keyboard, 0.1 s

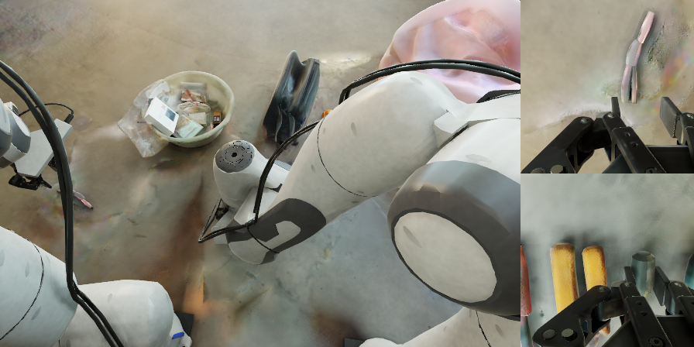R -50 829 299, 0 100 0, -100 0 0, 23. L -551 758 405, -2 100 1, -32 0 -95, 43. Camera 853, -1 88 48, 100 1 0

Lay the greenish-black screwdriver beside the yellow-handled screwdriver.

R> r1 x23
